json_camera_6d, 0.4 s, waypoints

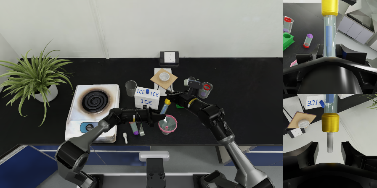R 146 -4 769, -42 -35 84, -86 -13 -49, 43. L 99 100 820, 98 -2 19, 17 45 -88, 22. Camera 998, -2 -57 -82
{"right": {"position": [0.146, -0.004, 0.769], "rotation": [-0.280, 0.927, 0.248, -0.861, -0.129, -0.491], "gripper": 0.043}, "left": {"position": [0.099, 0.100, 0.820], "rotation": [0.071, -0.894, -0.443, 0.175, 0.449, -0.876], "gripper": 0.022}}

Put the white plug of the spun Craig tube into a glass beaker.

{"right": {"position": [0.142, -0.006, 0.773], "rotation": [-0.285, 0.927, 0.245, -0.859, -0.134, -0.494], "gripper": 0.043}, "left": {"position": [0.099, 0.098, 0.820], "rotation": [0.071, -0.893, -0.444, 0.175, 0.450, -0.876], "gripper": 0.000}}
